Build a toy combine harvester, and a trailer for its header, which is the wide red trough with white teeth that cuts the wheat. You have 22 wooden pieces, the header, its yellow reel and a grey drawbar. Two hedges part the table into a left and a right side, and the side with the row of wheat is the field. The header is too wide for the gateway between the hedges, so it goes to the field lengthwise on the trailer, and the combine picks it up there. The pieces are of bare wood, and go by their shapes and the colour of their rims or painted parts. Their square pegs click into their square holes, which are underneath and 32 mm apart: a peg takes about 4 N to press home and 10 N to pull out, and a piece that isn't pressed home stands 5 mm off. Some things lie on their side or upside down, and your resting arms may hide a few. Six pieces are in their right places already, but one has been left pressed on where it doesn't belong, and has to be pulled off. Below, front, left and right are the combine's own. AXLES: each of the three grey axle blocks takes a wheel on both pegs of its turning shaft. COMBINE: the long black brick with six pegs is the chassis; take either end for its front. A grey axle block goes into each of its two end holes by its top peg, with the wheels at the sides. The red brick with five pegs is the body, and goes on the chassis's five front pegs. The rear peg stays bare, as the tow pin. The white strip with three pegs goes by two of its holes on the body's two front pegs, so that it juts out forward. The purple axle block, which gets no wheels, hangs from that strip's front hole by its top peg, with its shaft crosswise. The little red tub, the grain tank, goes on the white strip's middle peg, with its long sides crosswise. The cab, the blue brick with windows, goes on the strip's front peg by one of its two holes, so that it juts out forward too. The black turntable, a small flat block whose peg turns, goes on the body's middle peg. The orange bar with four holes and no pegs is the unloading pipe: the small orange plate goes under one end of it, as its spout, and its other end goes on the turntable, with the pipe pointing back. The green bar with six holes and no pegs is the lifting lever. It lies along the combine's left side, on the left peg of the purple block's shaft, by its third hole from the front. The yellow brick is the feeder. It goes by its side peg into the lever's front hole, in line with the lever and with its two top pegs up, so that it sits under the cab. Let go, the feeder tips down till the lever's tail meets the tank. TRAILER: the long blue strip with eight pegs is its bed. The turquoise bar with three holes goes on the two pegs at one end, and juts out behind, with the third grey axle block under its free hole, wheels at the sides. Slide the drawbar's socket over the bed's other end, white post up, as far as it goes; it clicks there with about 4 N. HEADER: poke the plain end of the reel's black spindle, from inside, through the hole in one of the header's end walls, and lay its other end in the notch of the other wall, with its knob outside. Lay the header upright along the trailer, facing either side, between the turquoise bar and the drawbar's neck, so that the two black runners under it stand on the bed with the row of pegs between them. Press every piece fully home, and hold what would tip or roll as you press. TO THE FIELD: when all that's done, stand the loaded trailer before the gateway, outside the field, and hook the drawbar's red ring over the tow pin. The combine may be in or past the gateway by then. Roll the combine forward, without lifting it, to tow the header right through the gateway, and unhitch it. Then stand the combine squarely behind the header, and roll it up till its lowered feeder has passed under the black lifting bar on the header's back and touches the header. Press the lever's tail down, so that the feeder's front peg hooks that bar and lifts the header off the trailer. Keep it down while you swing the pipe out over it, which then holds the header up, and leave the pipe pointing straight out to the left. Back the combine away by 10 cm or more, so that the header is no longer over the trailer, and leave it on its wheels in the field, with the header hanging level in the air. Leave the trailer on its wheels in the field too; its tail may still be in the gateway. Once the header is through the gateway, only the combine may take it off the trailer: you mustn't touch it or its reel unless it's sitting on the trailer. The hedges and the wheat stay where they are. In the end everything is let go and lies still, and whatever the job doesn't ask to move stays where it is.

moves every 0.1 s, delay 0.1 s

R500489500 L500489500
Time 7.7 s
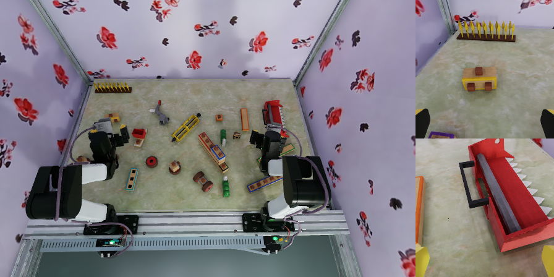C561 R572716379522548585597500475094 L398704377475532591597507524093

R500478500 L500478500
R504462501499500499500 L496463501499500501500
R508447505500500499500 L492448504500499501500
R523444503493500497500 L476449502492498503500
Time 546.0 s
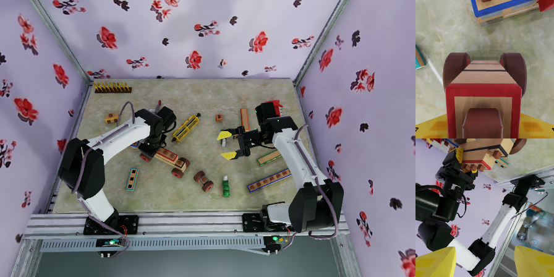C561 R511669338408539492526544414048 L445708353477597509546502589032

L505507497502508500490
L504507498502507499490
L503506499502506499490
L502504499502505499490
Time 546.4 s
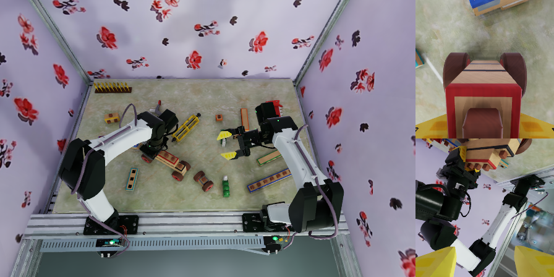C561 R511669338408539492526544414048 L446710352477597510550503586032

L502502500502504499490
L502502499502504499490
L502502499502504499490
L502502499502504499490
L502502499501504499490
L501502499501504499490
L501502498501503499490
L501502498501503499490
L501502499501503499490
L501502498501503499490
L501502498501503499490
R507506503501501495500 L501501500501502500490
R514513506503501489500 L500499501500500500490
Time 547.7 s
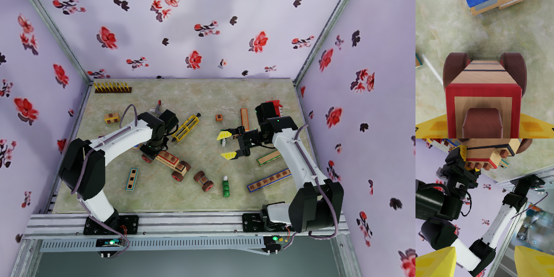C561 R511669338408539492526544414048 L447710353477597511551503586032

R522526509505502482500 L500499501500500500518
R526535512506502476500 L500499501500500500518
R520529508504501481500 L500500500500500500516
R522532508504500479510 L501496498
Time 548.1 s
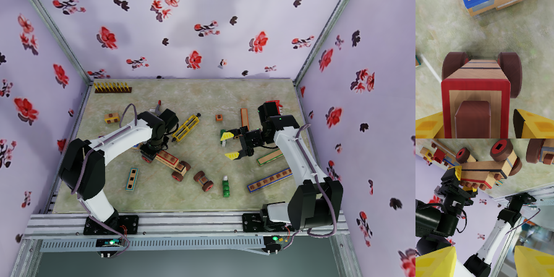C561 R517676341415553496531544416048 L447709353478597512551501586048

R525536510505501477510 L501490496
R522531508504501480506 L501491497
R526534509504501478500 L502487495
R530539512505502476500 L503483492
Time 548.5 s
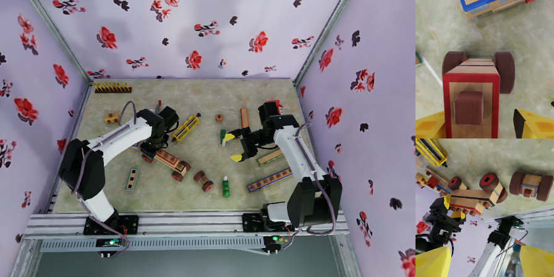C561 R521683343424565499538542418057 L447706354478597512551501586048

R525534510504502480500 L503486493
R529536512505502478500 L503486492
R532537516507502476500 L502486492
R527531514506502480500 L501489493
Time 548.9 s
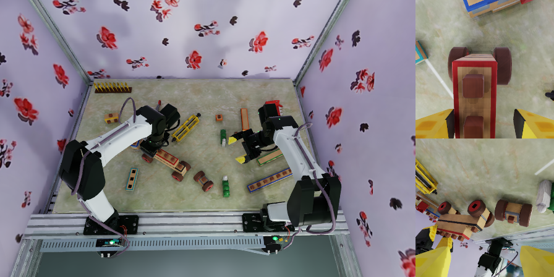C561 R527691344437578502544537418057 L449701353478597511551501586048

R531532515506502478500 L500494494
R536532517507503476500 L499499494
R542535519508503472500 L499500495
R546535521508504470500 L500500496
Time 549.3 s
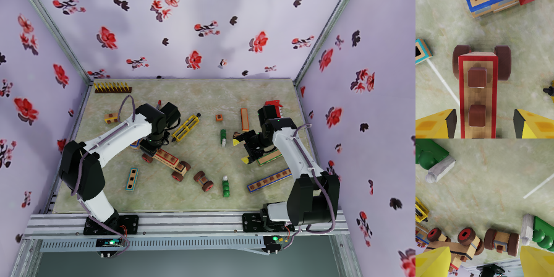C561 R534698347453588507549533419057 L449699352477597511551502586048

R548532522509504469500 L501500497
R550529522510505468500 L501500497
R552526521510506468500 L501500497
R553523522510506468500 L501501497
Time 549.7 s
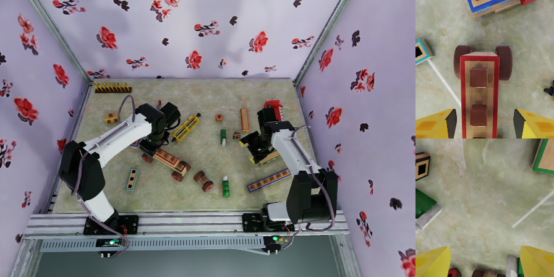C561 R545707351476596514554525419057 L449699352477597511551502586048

R554519522510507467500 L501501497
R554516521510507467500 L501501497
R555512519510508467500 L501501497
R555508518511508467500 L501501497
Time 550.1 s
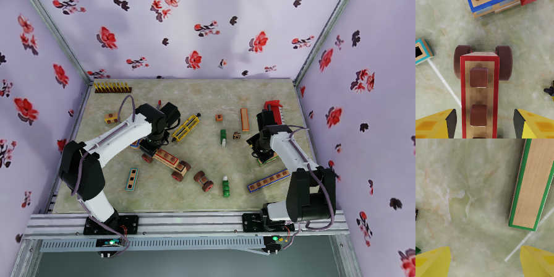C561 R558713355505597523555516418057 L449699352477597511551502586048

R555505517511509467500 L500501497
R555502516511510467500 L500501498
R553499514510510468500 L499501498
R549496512510510470500 L499502498
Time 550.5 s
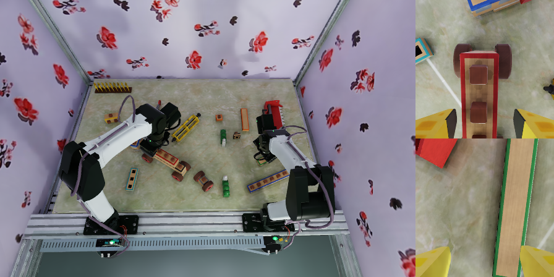C561 R569715358528592528553510416058 L449699352477597511551502586048

R543495510509509473500 L499502498
R537495508508508477500 L499502498
R533496507506507480500 L499502498
R530497505505507482500 L499502498
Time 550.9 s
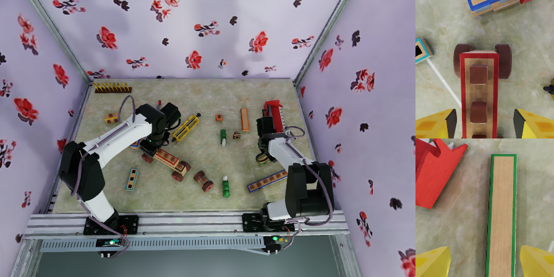C561 R578716360547582532549505413058 L449699352477597511551502586048

R527498504505506484500 L499502498
R525498503504506485500 L499502498
R523497502504505486500 L499502498
R521498501502505487500 L499503498
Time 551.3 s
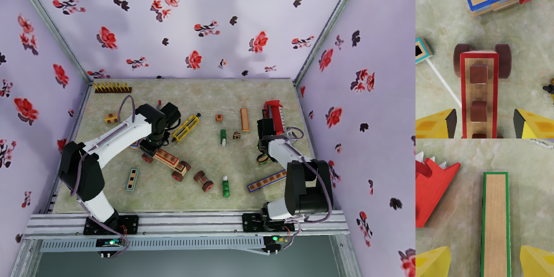C561 R581716360553578532547504412058 L449698352478597511551502586048

R518499498501504489500 L499502499
R516499498500504490500 L499502499
R514498498501503491500 L499502499
R514497499501503492500 L499502499
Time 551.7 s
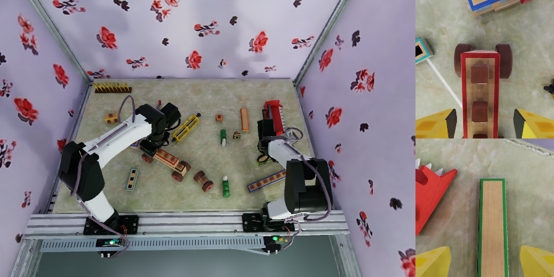C561 R583717360556576532547503412058 L449699352478597511551502586048

R513497499501503492500 L499502499
R513496499501503492500 L499502499
R512496499501503492500 L499502499
R512497499501503492500
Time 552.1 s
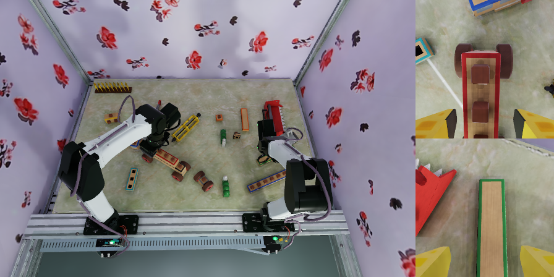C561 R583717360557576532547502412058 L449699352477597511551502586048

R512496499501503492500
R512497499501503492500
R512497499501503492500
R512497499501503492500
R512497499501503492500
R512497499501503493500
R511497499501503493500
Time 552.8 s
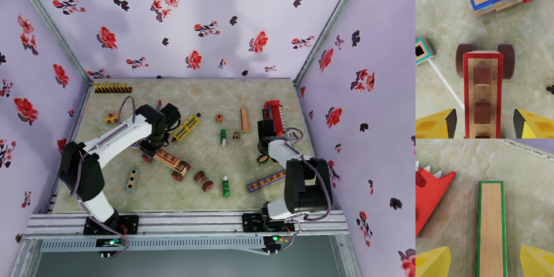C561 R584717360558575532546502411058 L449699351477597511551503586048

R509497500501502495500
R507497500500502496500
R506498499500502496500
R506498499500502496500
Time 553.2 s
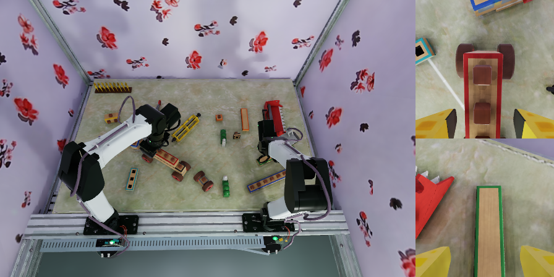C561 R585717360560574532546502411058 L449699351477597511551503586048

R506497499500502496500
R505497499500502497500
R505497499500502497500
R505497499500502497500
R505497499500502497500
R505498499500502497500
R505497499500502497500
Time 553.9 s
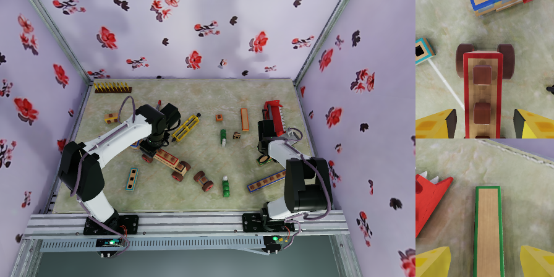C561 R585717360560573532546501411058 L449699351477597511551503586048

R505498499500501497500
R504498500
R504498500
R504498500
R504498500
R504498500
R504498500
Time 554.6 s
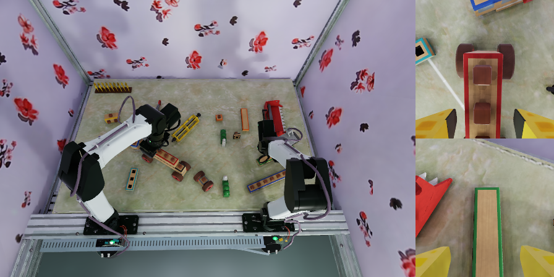C561 R585717360561573531545501411058 L449699351477597511551503586048

R503498500
R502499500
hold
hold
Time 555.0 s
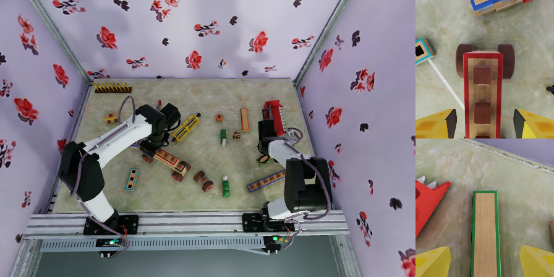C561 R586716360562572531545500411058 L449699351477597511551503586048

hold
R504507502
R509513504501501500500
R511518505
R510517507
